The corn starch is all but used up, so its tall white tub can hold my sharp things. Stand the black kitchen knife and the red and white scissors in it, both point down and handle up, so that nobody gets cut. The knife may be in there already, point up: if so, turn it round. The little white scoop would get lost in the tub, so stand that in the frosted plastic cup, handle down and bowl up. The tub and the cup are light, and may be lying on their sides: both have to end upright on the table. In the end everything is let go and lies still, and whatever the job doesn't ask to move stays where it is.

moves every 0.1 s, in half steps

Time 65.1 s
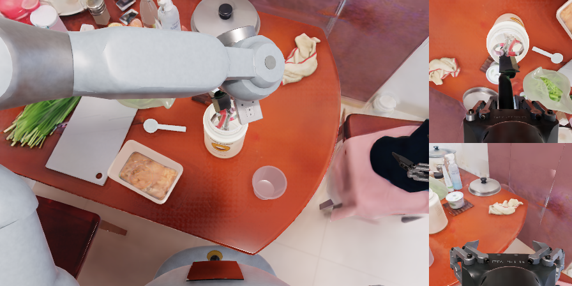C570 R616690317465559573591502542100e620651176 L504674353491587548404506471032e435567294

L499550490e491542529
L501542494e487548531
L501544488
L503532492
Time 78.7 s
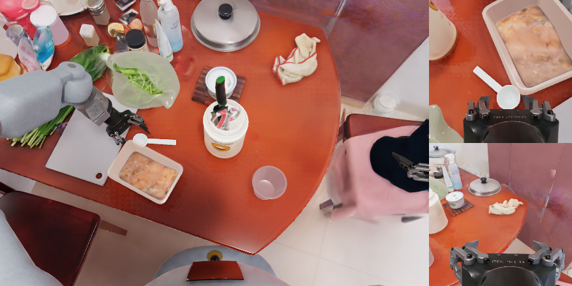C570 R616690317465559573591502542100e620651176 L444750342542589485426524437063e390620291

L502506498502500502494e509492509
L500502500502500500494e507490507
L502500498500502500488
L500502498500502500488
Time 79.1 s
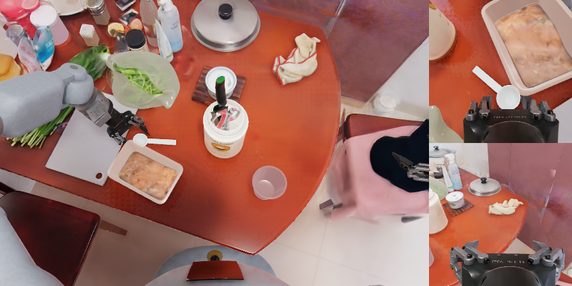C570 R616690317465559573591502542100e620651176 L444751342542590486426524437053e391619292

L500500500500500500488
L498500500500500500488
L500500500500500500488
L500500500500500500488
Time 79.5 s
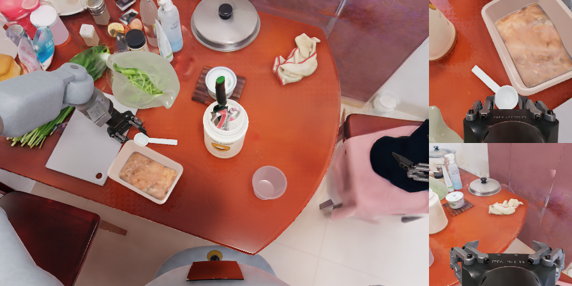C570 R616690317465559573591502542100e620651176 L444751342542590486426524437043e391619292

L498500500500500500494
L498500500500500500494
L500500500500500500494
L500500500500500500504
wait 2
L497486512
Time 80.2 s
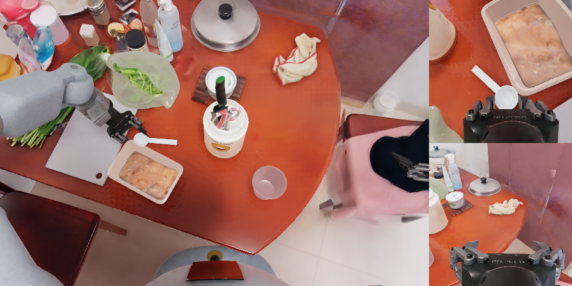C570 R616690317465559573591502542100e620651176 L444751342542590485426524437043e391619292

L494472523
L493456533504504500500
L493448531506508501500
L502440518512520501500
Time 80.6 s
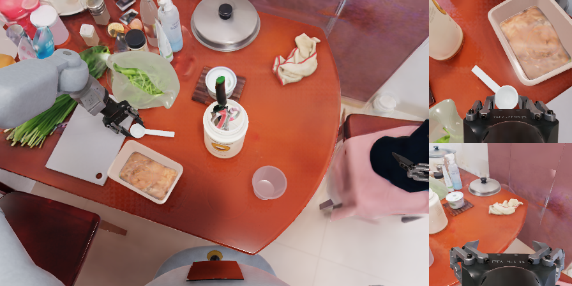C570 R616690317465559573591502542100e620651176 L442742347540590486423525442043e391614292

L510438503520528504500
L529436491520532502500
L540438482520534500500
L548442481520534500500
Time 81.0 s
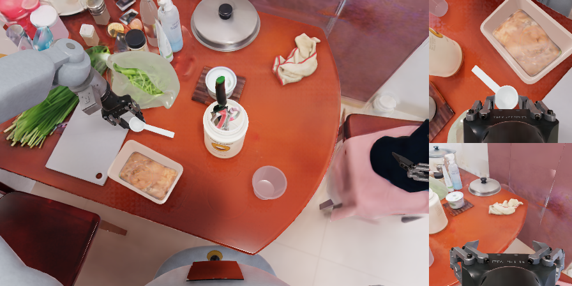C570 R616690317465559573591502542100e620651176 L445730347535593492411530465043e387606287

L551446477520534500500
L557450477520536500500
L557454476520534502500
L559456474520534502500
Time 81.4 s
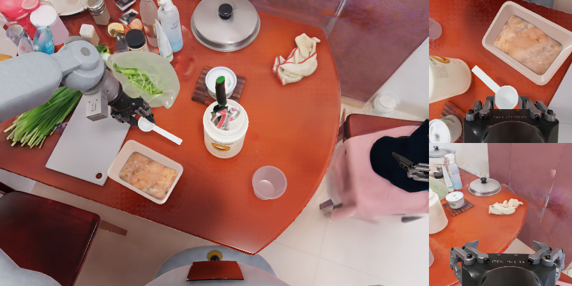C570 R616690317465559573591502542100e620651176 L454721343531595498405531492043e384601283

L561458472520536500500
L563462472520534500500
L563466472520534502500e512466499
L563468472520536502500e518460504
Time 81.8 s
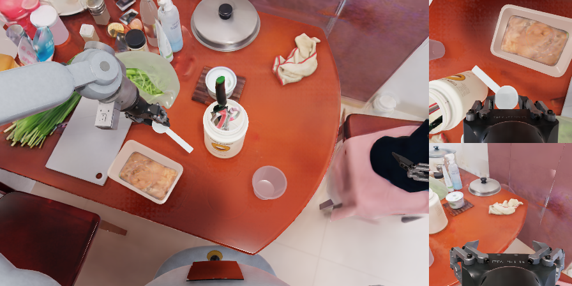C570 R616690317465559573591502542100e620651176 L466713339530595505406528520043e385596282

L561470470522536502500
L561474468520534502500
L566474466520534502500e523468510
L567474471520534502500e531462513
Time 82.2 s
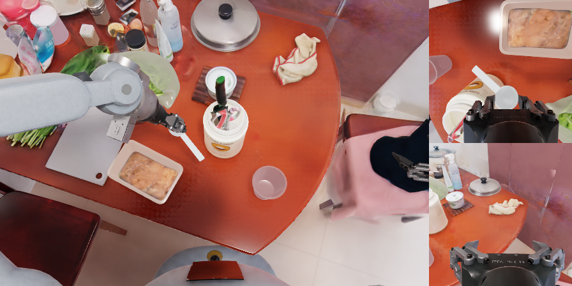C570 R616690317465559573591502542100e620651176 L478708335530595513414521546043e388591284

L561478468520536504500
L561480468520536504500
L565478468520534502500
L567480469520534502500e541464516
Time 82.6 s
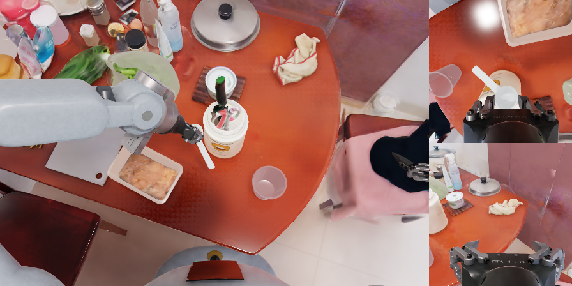C570 R616690317465559573591502542100e620651176 L490704330531593519427510568043e394586287

L565480468522536502500e549460517
L561484468522536504500
L561486468520534504500
L565486470520534502500
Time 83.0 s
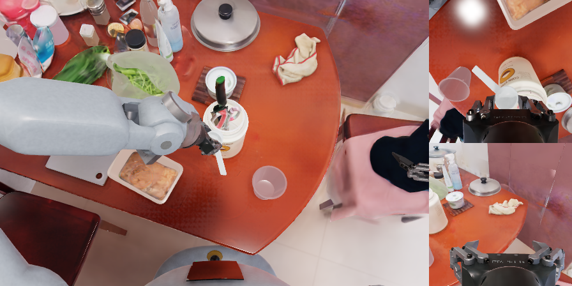C570 R616690317465559573591502542100e620651176 L503700324534590526446496584043e404580290

L563486470520534502500
L563488468520534504500e553480517
L565488468520534502500e557478518
L563488470522534502500
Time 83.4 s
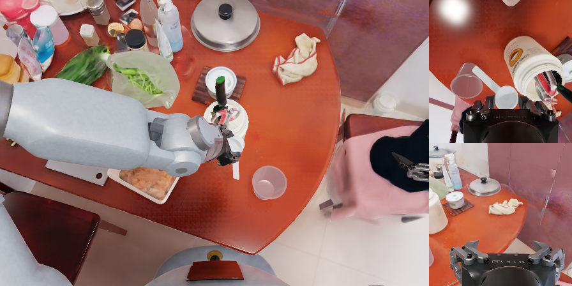C570 R616690317465559573591502542100e620651176 L516698319539587531468482593043e414577294

L561490470522534504500
L565492468520534504500
L565492470520534502500
L565494472520534502500e542512520
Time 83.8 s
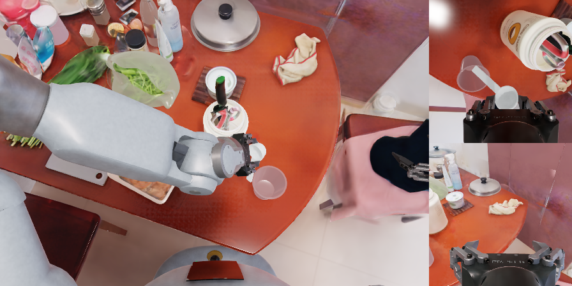C570 R616690317465559573591502542100e620651176 L529696314545583533492466594043e425575297

L559496472518532502500e536520522
L538498480512520501500
L532500485510516501500
L535500487512518501500
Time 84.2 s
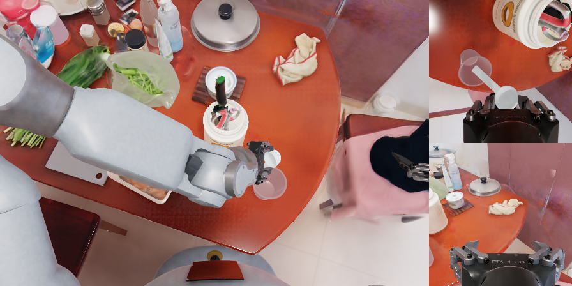C570 R616690317465559573591502542100e620651176 L537696310549580534508457590043e431577300

L533500487510516501500e517522514
L527498489508512501500e507526515
L519498492504506498500
L517500496504508498500
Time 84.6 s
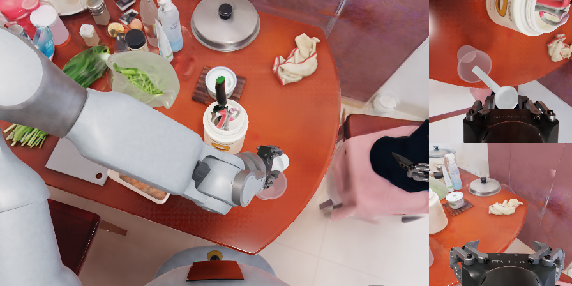C570 R616690317465559573591502542100e620651176 L541696308551579534515453587043e434580302

L515504495504508500500
L513506495504506500500
L513506495504506500500e503520510
L511506495504506500500e499522510
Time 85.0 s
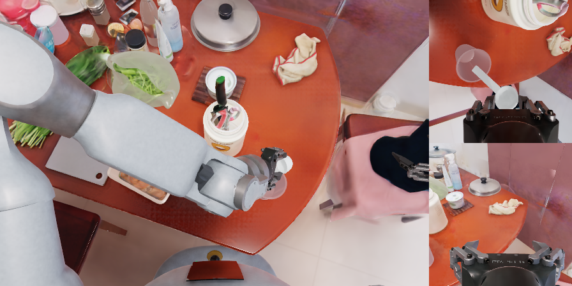C570 R616690317465559573591502542100e620651176 L543698307552578534520450585043e436582303

L513502495504506498500
L511500495504506500500
L506500497
Le496506504
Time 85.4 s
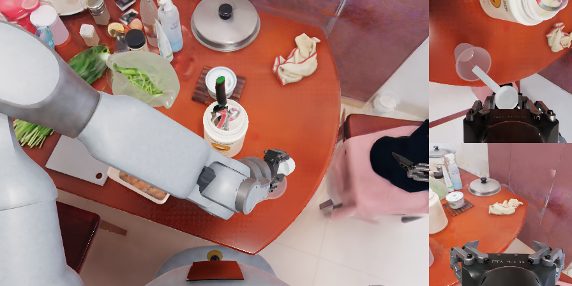C570 R616690317465559573591502542100e620651176 L545698307553578534522449583043e436583303

Le494508503
L504498498
L504498500
hold
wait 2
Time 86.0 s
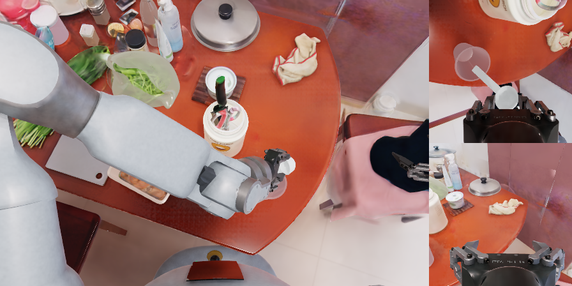C570 R616690317465559573591502542100e620651176 L545698307553578534522449583043e436585304

hold
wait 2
L500528500
L500556500
L496574500
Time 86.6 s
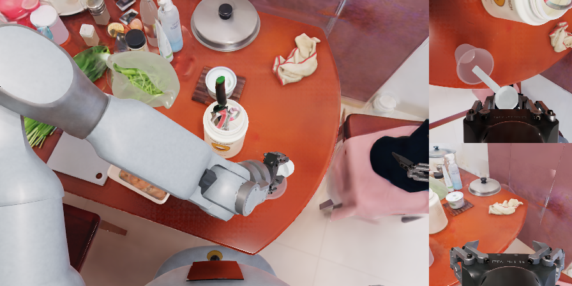C570 R616690317465559573591502542100e620651176 L545705307553578534522449583043e438590306

L498574502e508570523
L498558502e498566518
L498550502
L499544506
